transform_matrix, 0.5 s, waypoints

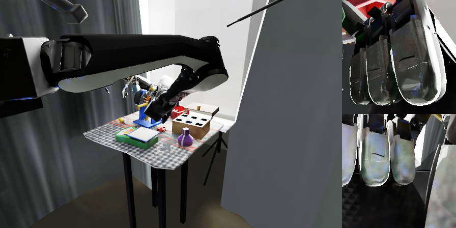R 454 -2 176, 7 99 7, -87 10 -49, 9, tips 52 90 63, 57 58 69, 21 78 1, 33 77 -15, 45 76 -30. L 543 152 89, -26 -79 -56, 96 -17 -21, 12, tips 29 -98 67, 31 -62 74, 12 -85 1, 27 -83 -11, 43 -81 -24. Camera -200 -564 416, 75 55 -37, 59 -81 0
right matrix: 0.492 -0.868 0.075 0.454 0.028 0.102 0.994 -0.002 -0.870 -0.487 0.074 0.176; gripper: 0.009; thumb: 0.052 0.090 0.063; index: 0.057 0.058 0.069; middle: 0.021 0.078 0.001; ring: 0.033 0.077 -0.015; little: 0.045 0.076 -0.030
left matrix: -0.069 0.963 -0.261 0.543 0.591 -0.171 -0.788 0.152 -0.803 -0.209 -0.558 0.089; gripper: 0.012; thumb: 0.029 -0.098 0.067; index: 0.031 -0.062 0.074; middle: 0.012 -0.085 0.001; ring: 0.027 -0.083 -0.011; little: 0.043 -0.081 -0.024

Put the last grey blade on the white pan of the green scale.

right matrix: 0.256 -0.967 0.002 0.387 -0.456 -0.119 0.882 -0.019 -0.852 -0.227 -0.471 0.139; gripper: 0.000; thumb: 0.052 0.091 0.063
left matrix: -0.069 0.963 -0.261 0.543 0.591 -0.171 -0.788 0.152 -0.804 -0.209 -0.557 0.089; gripper: 0.000; thumb: 0.028 -0.099 0.067
